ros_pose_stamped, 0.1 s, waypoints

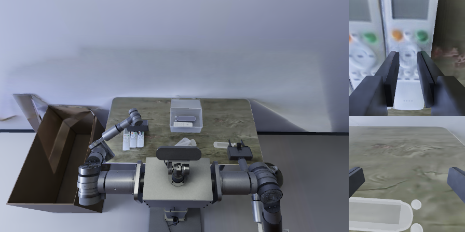R 373 -428 84, 93 -2 -36, -1 -100 1, 80. L 452 273 47, 0 0 -100, 5 -100 0, 16. Camera -195 18 1370, 52 0 -86, 0 -100 1
right_pose: {position: {x: 0.3729, y: -0.4278, z: 0.0839}, orientation: {x: 0.824, y: -0.004, z: 0.566, w: 0.006}}
right_gripper: {position: 0.0800}
left_pose: {position: {x: 0.4525, y: 0.2734, z: 0.0472}, orientation: {x: -1.000, y: -0.024, z: 0.001, w: 0.002}}
left_gripper: {position: 0.0162}

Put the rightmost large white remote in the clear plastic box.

right_pose: {position: {x: 0.3738, y: -0.4279, z: 0.0865}, orientation: {x: 0.824, y: -0.005, z: 0.567, w: 0.006}}
left_pose: {position: {x: 0.4526, y: 0.2727, z: 0.0444}, orientation: {x: -1.000, y: -0.024, z: 0.002, w: 0.001}}
left_gripper: {position: 0.0161}
